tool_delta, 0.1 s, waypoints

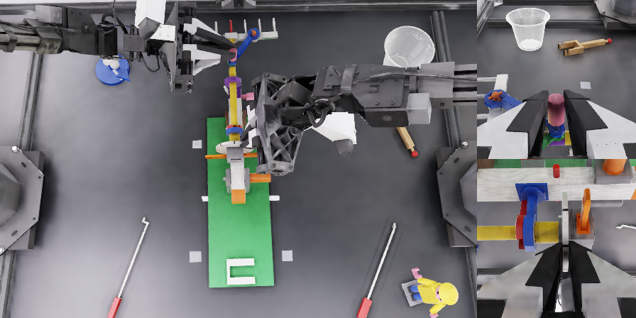R 1 658 226, -49 87 -1, 4 1 -100, 4. L -27 646 384, 99 16 0, 0 -1 -100, 12. Camera 800, -1 96 29, 100 1 0

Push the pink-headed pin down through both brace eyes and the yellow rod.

R500500500499501499496 L491500502499499500488
